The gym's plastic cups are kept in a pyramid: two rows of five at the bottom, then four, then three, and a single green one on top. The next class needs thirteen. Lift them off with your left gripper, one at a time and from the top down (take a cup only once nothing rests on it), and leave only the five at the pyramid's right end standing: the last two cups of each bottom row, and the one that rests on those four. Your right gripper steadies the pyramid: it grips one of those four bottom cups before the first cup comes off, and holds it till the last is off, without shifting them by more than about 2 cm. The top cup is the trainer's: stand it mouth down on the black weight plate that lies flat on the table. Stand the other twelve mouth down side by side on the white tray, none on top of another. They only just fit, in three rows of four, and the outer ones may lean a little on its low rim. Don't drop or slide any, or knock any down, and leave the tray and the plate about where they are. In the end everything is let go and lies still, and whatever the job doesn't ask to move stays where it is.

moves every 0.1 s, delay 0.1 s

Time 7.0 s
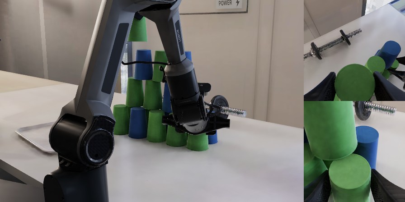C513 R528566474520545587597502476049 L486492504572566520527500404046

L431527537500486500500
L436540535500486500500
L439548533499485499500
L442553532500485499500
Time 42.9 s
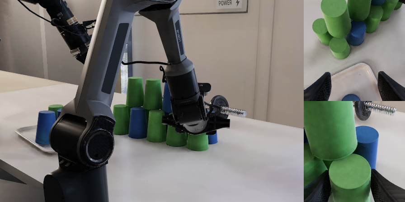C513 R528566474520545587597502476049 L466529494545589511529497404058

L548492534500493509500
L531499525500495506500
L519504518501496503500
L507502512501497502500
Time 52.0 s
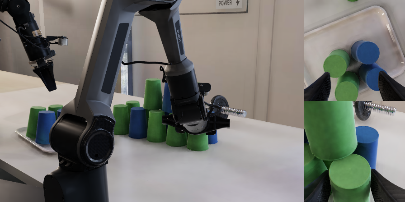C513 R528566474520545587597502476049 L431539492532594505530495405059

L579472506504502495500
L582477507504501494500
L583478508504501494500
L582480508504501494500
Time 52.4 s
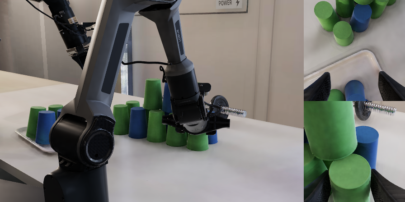C513 R528566474520545587597502476049 L459531493538592507526497404059

L580481508504500495500
L570487507503500496500
L560492507502499498500
L540499506
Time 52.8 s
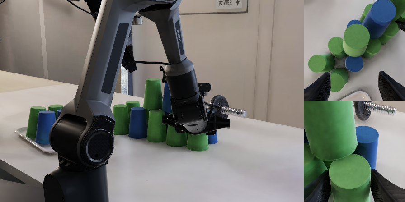C513 R528566474520545587597502476049 L486528495544589509525498403059

L524504505
L510502504
L503498503
L499493503
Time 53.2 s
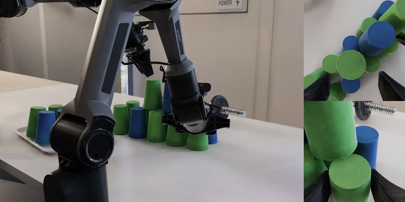C513 R528566474520545587597502476049 L495531495543590509524498403059

L498491503
L499491503
L499492502
L499493502
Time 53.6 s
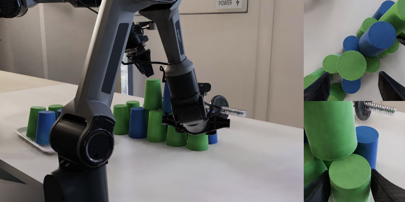C513 R528566474520545587597502476049 L495531496543590510525499403059

L499495501
L499496501
L499496500
L500497500
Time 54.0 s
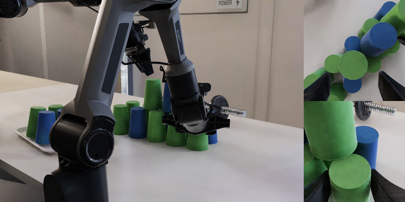C513 R528566474520545587597502476049 L495530496543590511525499403059

L500498500
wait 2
L504507501
L508515503
L512524504
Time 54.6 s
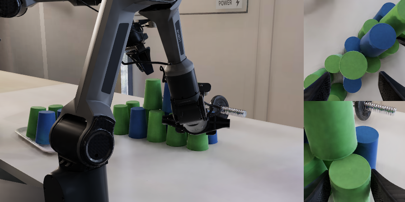C513 R528566474520545587597502476049 L495530496544589511525499403059

L517532505
L515531505
L512527504
L508517503
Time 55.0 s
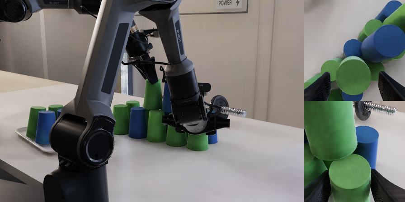C513 R528566474520545587597502476049 L499538497543590511525499403059

L505510502
L503508502501500500495
L503508502501500500495
L503508502500500500492
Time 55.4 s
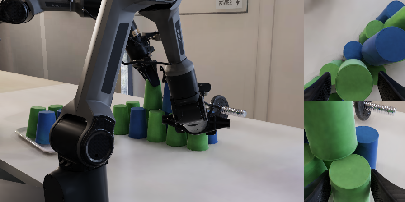C513 R528566474520545587597502476049 L500538497544589511525500403057

L503508501500501500492
L502507500500501500492
L501505500500500500492
L499495500500500501492
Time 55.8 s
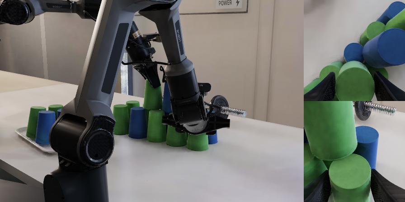C513 R528566474520545587597502476049 L500540498544589511525500403047

L498485499500500501492
L482472500500500500495
L467460501500500499506
L445463503501499497500
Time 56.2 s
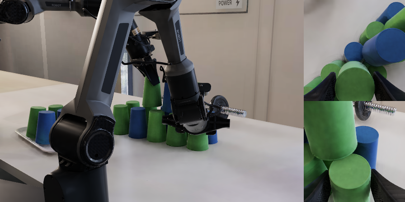C513 R528566474520545587597502476049 L497535497544589511525500403046

L431470505501498495500
L424483505501497493500
L424490505502497492500
L426496504502497492500
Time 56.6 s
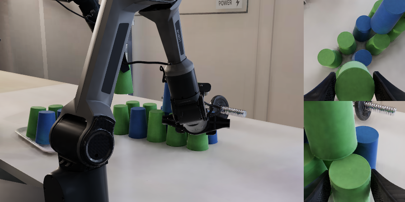C513 R528566474520545587597502476049 L475528498546588514528500404046

L429499504502497493500
L441506503501497495500
L453512502501498496500
L473516500500499497500
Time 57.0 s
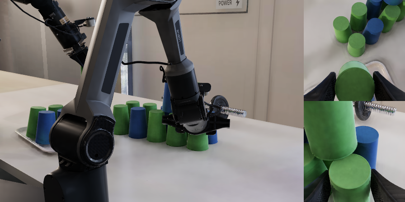C513 R528566474520545587597502476049 L450530499550585517531501405046

L488516499
L497508499
hold
L501497500
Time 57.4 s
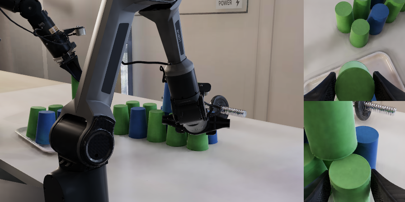C513 R528566474520545587597502476049 L447535499551584517531500405046

L501497500
L500497500
L500497500
L500498500
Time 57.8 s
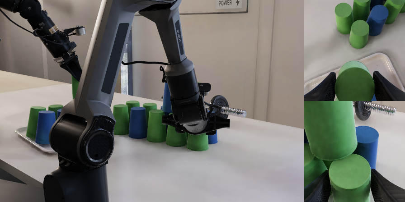C513 R528566474520545587597502476049 L447535499552584517531500405046

hold
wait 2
L500508499
L501517498
L502533496
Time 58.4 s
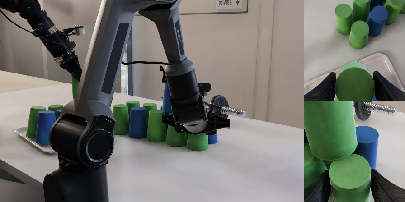C513 R528566474520545587597502476049 L447535499553583517531500405046

L504546494
L504549494
L504545494
L504534495
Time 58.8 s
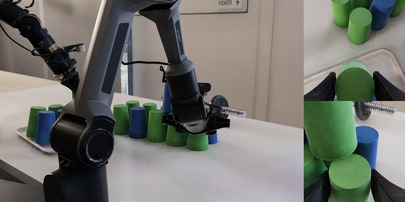C513 R528566474520545587597502476049 L447550498552583517533499405046

L504527495
L503521495
L502517496
L501512496
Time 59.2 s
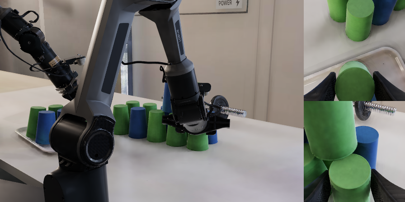C513 R528566474520545587597502476049 L448556498553583518533499406046

L500508497
L500506497
L500505497
L499505497
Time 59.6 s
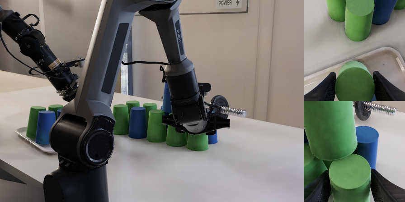C513 R528566474520545587597502476049 L448557497553583518533499406046

L499505497
L499505498
L499503499
hold
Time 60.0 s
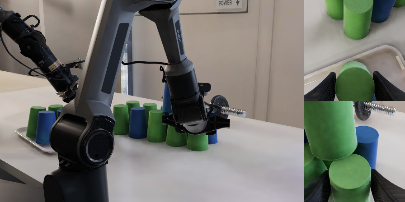C513 R528566474520545587597502476049 L448558497552583518532500405046

hold
hold
L500501500500500500514
L500501500500500500507
L500485500
